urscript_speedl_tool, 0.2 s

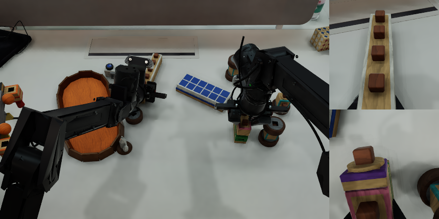R 196 641 447, 0 99 11, 100 1 -10, 31. L -70 677 621, 23 49 84, 96 -1 -27, 31. Camera 698, -1 79 61, 100 2 0

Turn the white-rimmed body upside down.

speedl(in_tool([-0.008, -0.001, 0.007, -0.01, -0.02, 0.00]), a=5) # right
rq_move(201) # right
speedl(in_tool([0.000, 0.000, 0.000, 0.00, 0.00, 0.00]), a=5) # left
rq_move(201) # left
